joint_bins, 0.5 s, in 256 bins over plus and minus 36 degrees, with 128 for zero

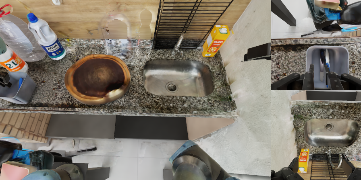R joints 45 -128 111 -96 -71 -40, 371 -358 420, 49 -1 -87, -1 100 -1, 87. L joints 114 -81 105 -110 -89 27, 407 638 158, -7 1 -100, 5 100 0, 22. Camera 87 -6 745, 46 2 -89, 3 -100 -1

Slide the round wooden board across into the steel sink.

128 128 128 128 128 128 255 123 126 132 125 127 100 66
